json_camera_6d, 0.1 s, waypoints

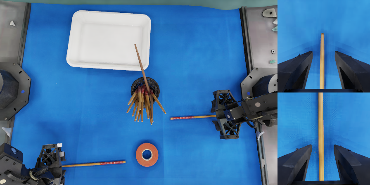R 267 85 651, -3 22 98, 7 97 -22, 28. L -252 244 608, -1 22 98, -8 -97 22, 28. Camera 665, 2 -21 -98
{"right": {"position": [0.267, 0.085, 0.651], "rotation": [0.997, -0.062, 0.046, 0.071, 0.974, -0.217], "gripper": 0.028}, "left": {"position": [-0.252, 0.244, 0.608], "rotation": [-0.997, 0.072, -0.029, -0.077, -0.973, 0.217], "gripper": 0.028}}

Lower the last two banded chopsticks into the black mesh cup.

{"right": {"position": [0.270, 0.082, 0.654], "rotation": [0.998, -0.055, 0.035, 0.062, 0.975, -0.213], "gripper": 0.029}, "left": {"position": [-0.255, 0.244, 0.610], "rotation": [-0.997, 0.068, -0.032, -0.074, -0.973, 0.217], "gripper": 0.029}}
